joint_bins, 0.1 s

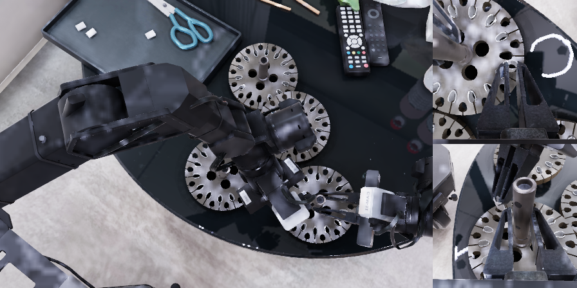R joints 13 159 -119 55 66 -116, 374 -72 81, -33 87 -37, 90 41 17, 17. L joints -38 146 -88 5 -29 75, 338 -31 49, -6 -58 -81, -90 38 -21, 8. Camera 142 -25 777, 29 21 -93, 58 -82 0

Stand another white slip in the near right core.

128 128 128 128 128 128 19 128 128 128 128 128 128 5
